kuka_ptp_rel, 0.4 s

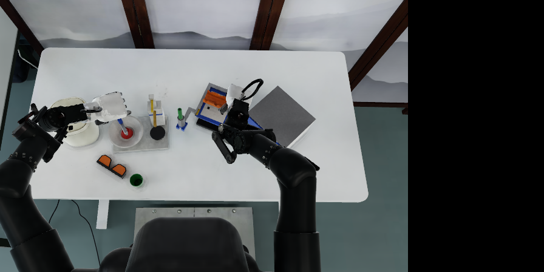R joints 99 -2 -42 58 -9 -18 -34, 570 -117 149, 27 59 -76, 92 -40 2, 41, tips -55 120 178, -62 182 194, -61 125 142, -81 131 131, -100 135 121. L joints -95 31 46 -52 92 25 -34, 516 237 145, 0 -1 -100, 40 -92 0, 62, tips 43 97 194, 50 184 206, 49 121 147, 71 121 140, 92 120 134. Camera 59 -41 1165, 36 -1 -93, 0 -100 1

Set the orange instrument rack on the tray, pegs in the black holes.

R: PTP_REL {A1 -3.20, A2 2.43, A3 -0.83, A4 -3.37, A5 0.02, A6 -0.64, A7 0.19}
R: GRIP(0.0)
L: GRIP(66.2)
L: SET_index({index_x -0.1, index_y 0.9, index_z -0.1})
